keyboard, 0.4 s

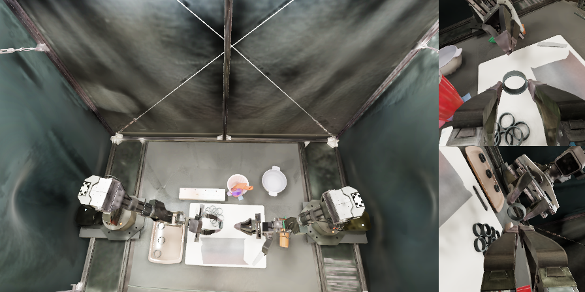R 76 1108 172, -99 11 -2, -11 -92 37, 0. L 2 1114 179, 95 31 -8, -17 26 -95, 31. Camera 1234, 0 89 45, 100 0 0

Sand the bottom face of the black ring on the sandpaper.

R> d10 f22 s21 k15 e2 l6 L> a8 f16 s12 i11 e8 j10 x16
